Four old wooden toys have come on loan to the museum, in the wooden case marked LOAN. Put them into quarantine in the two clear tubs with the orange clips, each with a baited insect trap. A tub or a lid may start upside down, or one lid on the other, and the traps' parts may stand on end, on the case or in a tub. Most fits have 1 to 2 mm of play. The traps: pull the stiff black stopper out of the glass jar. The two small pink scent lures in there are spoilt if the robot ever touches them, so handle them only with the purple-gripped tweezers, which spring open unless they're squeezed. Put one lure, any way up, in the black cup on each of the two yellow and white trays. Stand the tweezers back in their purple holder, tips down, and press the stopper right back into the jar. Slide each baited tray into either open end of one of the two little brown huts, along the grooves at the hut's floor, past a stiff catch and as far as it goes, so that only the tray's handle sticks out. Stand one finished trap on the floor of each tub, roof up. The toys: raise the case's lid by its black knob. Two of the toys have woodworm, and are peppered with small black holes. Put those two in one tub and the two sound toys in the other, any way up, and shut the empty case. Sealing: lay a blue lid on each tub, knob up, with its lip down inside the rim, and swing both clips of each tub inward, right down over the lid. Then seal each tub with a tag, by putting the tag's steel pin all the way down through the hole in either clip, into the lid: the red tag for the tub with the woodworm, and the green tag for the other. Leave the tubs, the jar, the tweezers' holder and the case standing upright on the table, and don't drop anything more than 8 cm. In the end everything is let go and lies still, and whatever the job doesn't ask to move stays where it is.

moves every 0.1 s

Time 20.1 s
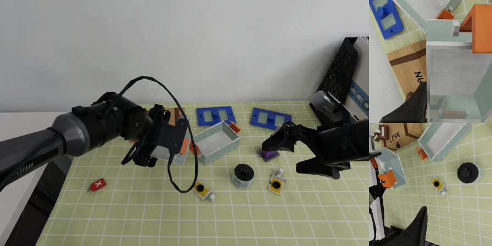C548 R550594313450581530582555489099 L481610337510591541469542414086

R543516496513497476500 L471525497485497520490
R543515496513497476500 L471525497485496520490
R543515497513497477500 L471525497486496520490
R542514497513497477500 L471525497486496520490
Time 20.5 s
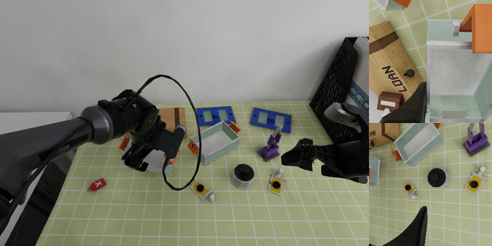C548 R562598310468586540593536499099 L472620336488596525465520409086

R531511500509498483500 L479515498490497513490
R528509500508499485500 L481513498491497512490
R526509500508499486500 L482511497491498512490
R526509499508499486500 L482512497491498512490
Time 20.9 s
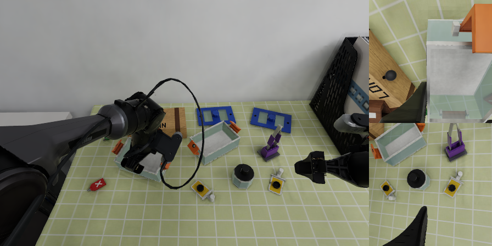C548 R569600309480586547598521504099 L466626335475596515464506407086

R521507501506499488500 L485508497493498510490
R519506501505499490500 L490502498496498506490
R517506501505499491500 L494498499498499503490
R517506501505499491500 L496497499
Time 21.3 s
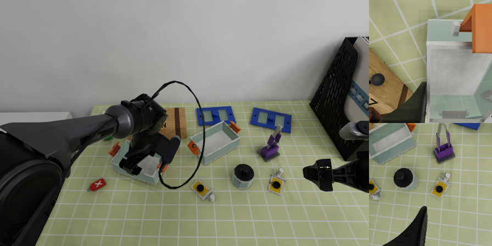C548 R574601308486584552599512507099 L464628335470595511465500406086

R516506501504500492500 L497497499
R515505501504500492500 L497497499
R515505501504500492500 L497497499
R514505501504500492500 L497497499
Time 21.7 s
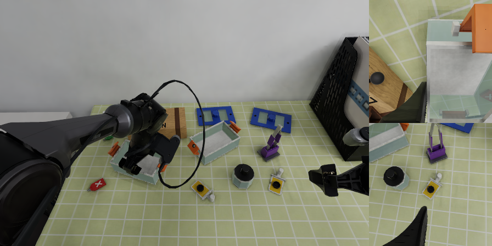C548 R577602307492583555600504509099 L464627335470595511466500406086

R511504502503500494500 L498498499
R508503502502500496500
R506503503
R505503503
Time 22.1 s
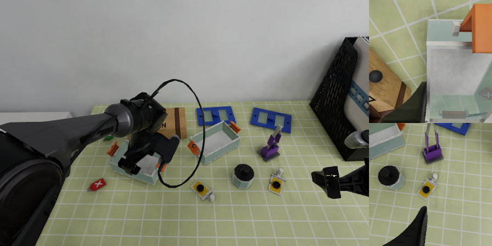C548 R579602307494582556600501509099 L463627335469594510466499406086

R504503502
R504503502
R504503502
R503502502
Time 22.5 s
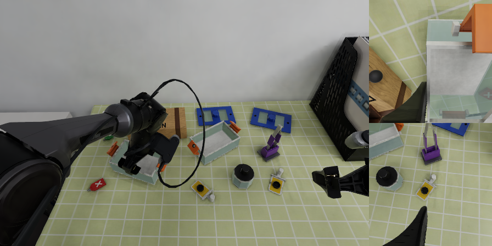C548 R579602308494582557600501509099 L463627335469594510466499406086

R502502501
hold
hold
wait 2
L499504500501500501490
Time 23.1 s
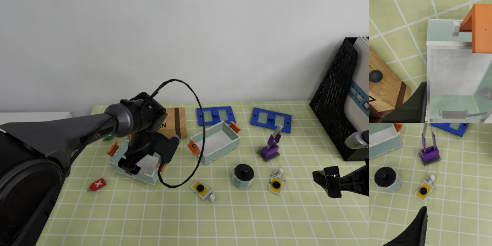C548 R580602308495582558600500509099 L463627335469594510466499406086

L499508499
L499511499
L500512499501500501490
L501511499
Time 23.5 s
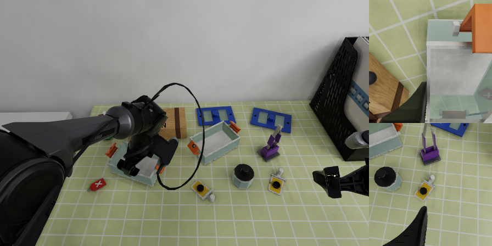C548 R580602308495582558600500509099 L462629335467594510466498406086

L502511500
L503511499
L503511499
L503509499
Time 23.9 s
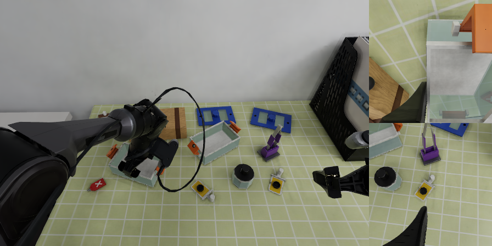C548 R580602308495582558600500509099 L462631335466594511466499406086

L503507499
L503505499
L503504499
L502504499
L503504499
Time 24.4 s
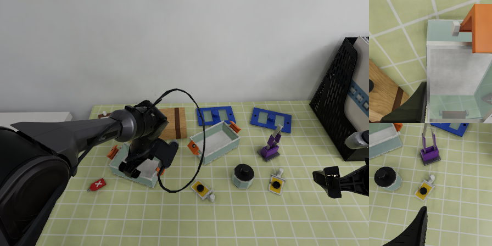C548 R580602308495582558600500509099 L462632335467594511466499406086

L502503499
L501502499
hold
hold
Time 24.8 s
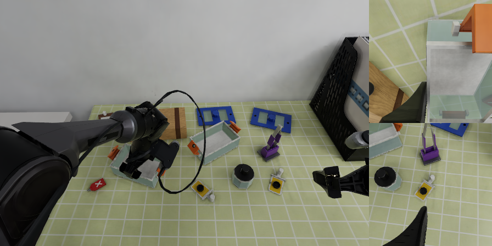C548 R580602308495582558600500509099 L462632335467594512466500406086

L500501499500500500514
L500501499500499500514
L500500499500500500510
hold
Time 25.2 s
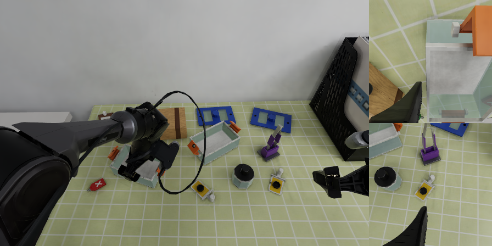C548 R580602308495582558600500509099 L462633335467594511466499406098

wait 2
R485499496502496501500 L502488499
R470498493504491502500 L504476498
R461499491505489503500 L506468498
R458500494507488504500 L504463495502498496500
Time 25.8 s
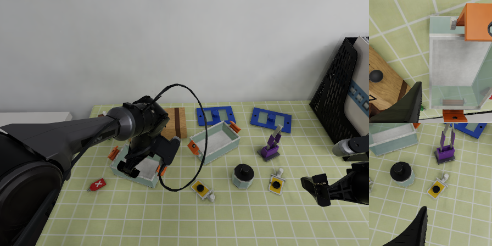C548 R571603306488580559598500519099 L463626335467593514465502406098

R457502497508487503500 L502462492503496493500
R464502499508489503500 L501468493504495492500
R465507503508487503500 L497478491504490491500
R464514506508485503500 L493487489504485490500
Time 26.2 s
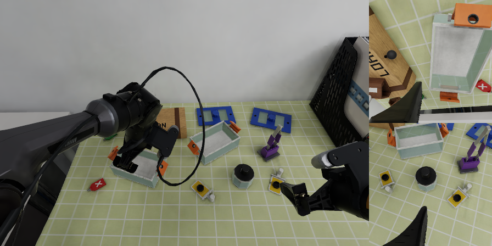C548 R559604306477574564594501533099 L464616333475595518471510405098

R472514505506487502500 L492494490502486492500
R476519508506487503500 L493496490503484490500
R479525512507486503500 L493495490505481488500
R479532517507485503492 L492494489506478487500
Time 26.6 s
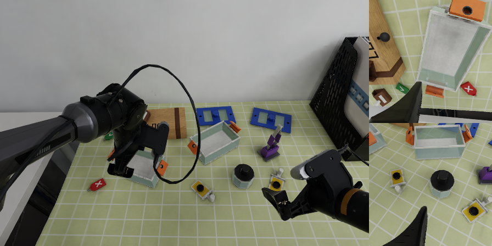C548 R552612309466569564588500547098 L461614329481597517489515402098

R479533519506486503492 L492494489506477486500
R485521514504490503495 L495496493504484490500
R486521515505490503492 L495496493505484490500
R486525517505490504493 L494495492506482489500
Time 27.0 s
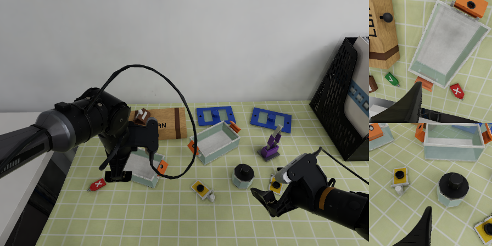C548 R547622314457565562582500557087 L459613326487597520510521403098

R488520513504492503500 L495496494504485490500
R487521514505493504492 L495495494505484490500
R486525517506493505492 L495494493505482488500
R490520514505495504500 L496495495504486491500
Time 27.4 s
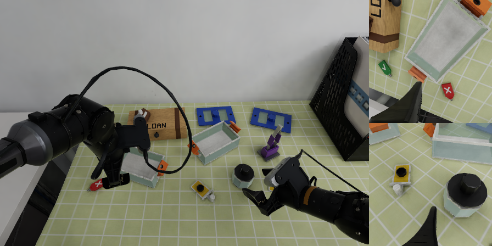C548 R542630319448561560576500565078 L457611323493597523528524407098

R495508509504498503500 L495495494505484490500
R499501505 L494495493506482489500
R500500504 L492494491507478486500
R501500503 L492493491507477485500
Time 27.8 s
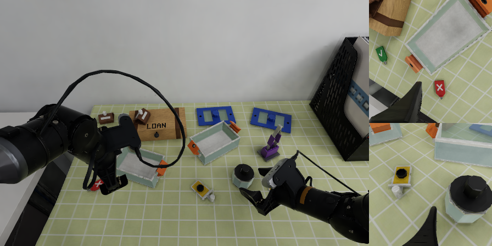C548 R541631320446558561575500567078 L455610320499596528548525416098

R501500503 L492492491507477485500
R501500502 L493492491507477485500
R500500502 L492492491507477485500
L492492491507477486500
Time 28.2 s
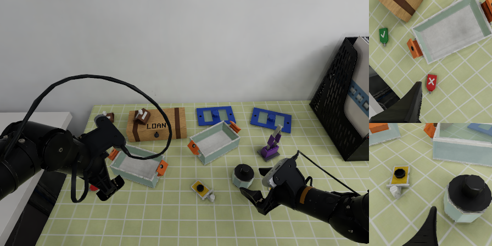C548 R542632320447559561575500566078 L451607316505593535570522432098

L492492491507477486500
L492492491507477485500
L492492491508477485500
L492491491508477485500
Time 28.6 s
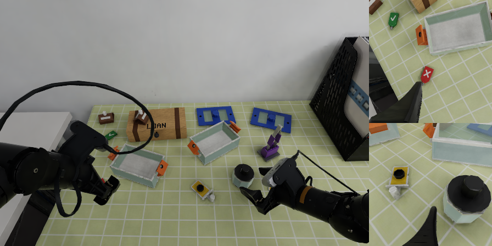C548 R542632320447558561576500566078 L448605313508590544587515452098

L495493495506484490500
L495494496505485490500
L495494497505486491500
L494494496505485490500
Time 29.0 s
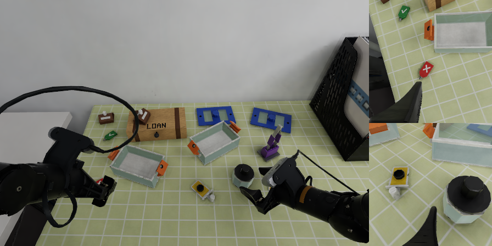C548 R542632321447558561576500566078 L446604310509587549594509468098

L496495499504489493500
L497495499503490493500
L497495498504489493500
L495494497504488492500
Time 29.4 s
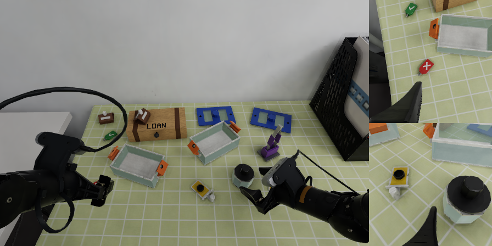C548 R542632321447558561576500566078 L445603309508585553598504478098

L495494497504488492500
L496495499503492495500
L499497501502495496500
L500498502502497498500
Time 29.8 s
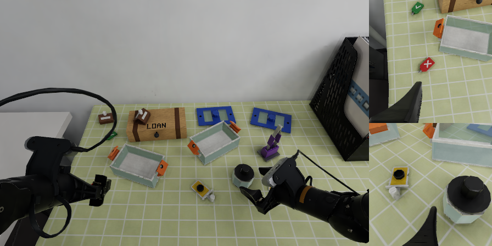C548 R542632321447558561576500566078 L444602308508583555599500486098

L500498502502498498500
L500497503
L500497503
L500497502
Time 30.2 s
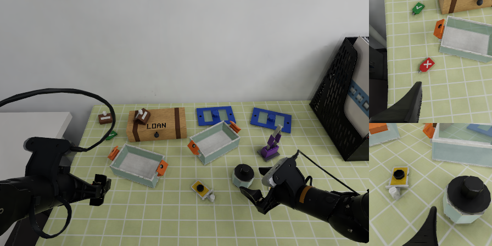C548 R542632321447558561576500566078 L444602308508583556599499487098

L500498502
L500498501
hold
hold
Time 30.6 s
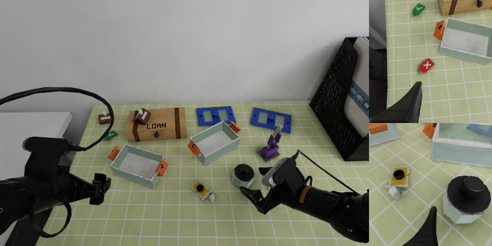C548 R542632321447558561576500566078 L444602308508582556599498488098

hold
R497505504501500501500
R494509508
R492510510501499501500
R492509509
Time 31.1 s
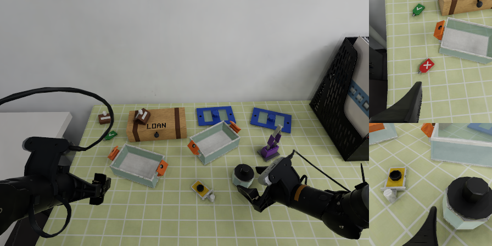C548 R540634323446558562575500566078 L444602308508582556599498487098

R494506505
R495505504
R495505504
R495506504
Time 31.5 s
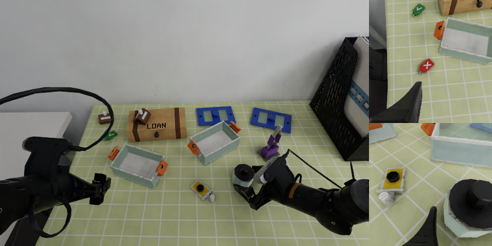C548 R539636325446557561575500566078 L444602308508582556599498487098

R495506504
R495505504
R497503502
R498501501
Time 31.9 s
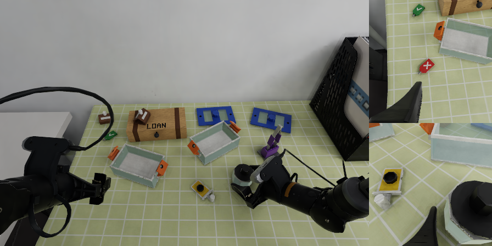C548 R538638326446557561575500566078 L444602308508582557599498487098

hold
hold
hold
R499501499501500500464
R499501499501500500464
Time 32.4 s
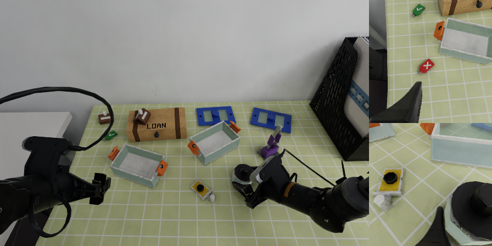C548 R537638326446557562575500566059 L444602308508582557599498487098

R500500499501500500478
R501500499500500500489
R501500498500500500489
R501500498500500500489
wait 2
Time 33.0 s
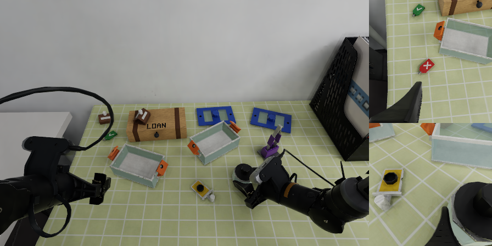C548 R537638326446557562575499566054 L444602308508582557599498487098

L515503504500508500500
L529505507500516500500
L540506510501522500487
L543508511501524499487
